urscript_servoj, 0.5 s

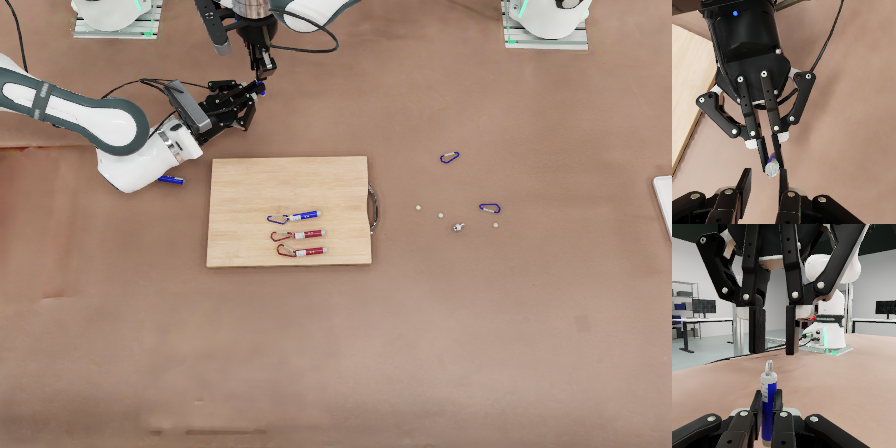R joints -47 78 58 -131 15 127 -131, 257 -146 90, -63 78 0, 78 63 -1, 13. L joints -32 41 -47 -94 38 125 -26, 256 -136 145, 7 -10 -99, -91 -40 -2, 27. Camera 872 23 1030, -32 0 -95, -1 100 0
servoj([-0.8286, 1.3573, 1.0165, -2.2819, 0.2554, 2.2189, -2.2900]) # right
rq_move(218) # right
servoj([-0.5533, 0.7114, -0.8118, -1.6452, 0.6595, 2.1824, -0.4606]) # left
rq_move(178) # left

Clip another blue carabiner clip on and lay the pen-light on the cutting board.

servoj([-0.8286, 1.3585, 1.0150, -2.2818, 0.2554, 2.2189, -2.2900]) # right
rq_move(255) # right
servoj([-0.4158, 0.6169, -0.8312, -1.7663, 0.5745, 2.2050, -0.5563]) # left
